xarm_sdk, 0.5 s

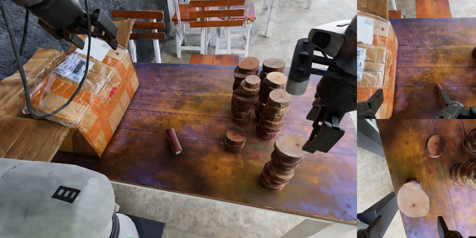R 260 -152 245, 2 5 -100, 97 -23 1, 83. L 350 339 385, 47 -1 -88, 0 -100 2, 88. Camera -38 25 617, 61 23 -76, 22 -97 -11
right.set_servo_cartesian([260.3, -152.1, 244.9, 179.4, -3.0, 77.0])
right.set_gripper_position(801)
left.set_servo_cartesian([350.0, 339.4, 385.3, 178.9, -27.9, 0.8])
left.set_gripper_position(850)

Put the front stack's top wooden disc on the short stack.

right.set_servo_cartesian([262.5, -143.6, 232.3, 178.8, -0.2, 89.2])
right.set_gripper_position(799)
